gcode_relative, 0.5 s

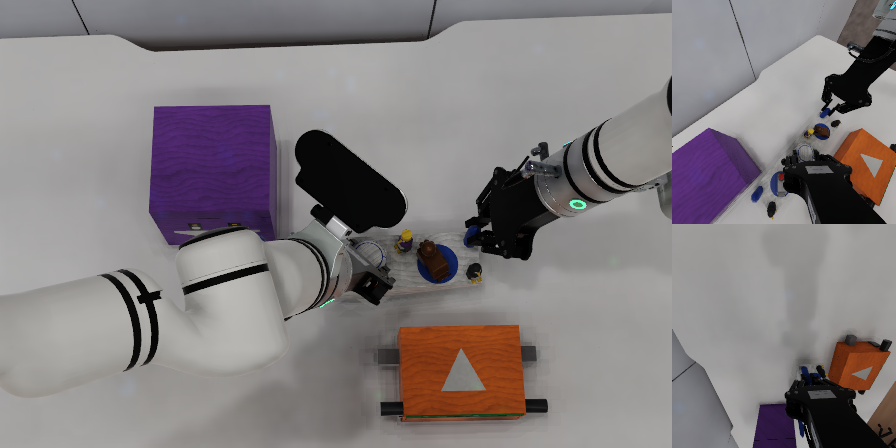R 423 -84 77, 1 42 -91, -100 3 0, 13. L 403 32 72, 29 -31 -91, -73 -69 0, 37. Camera 162 78 931, 31 -2 -95, -8 -100 0

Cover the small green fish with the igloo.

T1 G91 G1 X0.0 Y0.0 Z0.0 A0.0 B0.0 C0.0 S0.0
T2 G91 G1 X0.7 Y-0.3 Z-0.1 A-0.6 B-0.2 C-0.1 S50.7
